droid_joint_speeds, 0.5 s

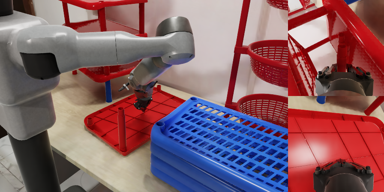R joints 32 46 -102 102 59 -25 0, 517 -96 30, 39 33 -86, 92 -20 34, 0. L joints 50 -8 6 -97 51 -8 -16, 564 344 216, 81 -51 -28, 4 53 -84, 28. Camera -289 -820 713, 65 58 -48, 67 -75 0

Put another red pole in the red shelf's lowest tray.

[0.07, 0.05, -0.10, 0.00, 0.08, 0.06, 0.04, 1.00, -0.40, -0.48, -0.13, 0.50, -0.07, -0.67, 0.65, 1.00]
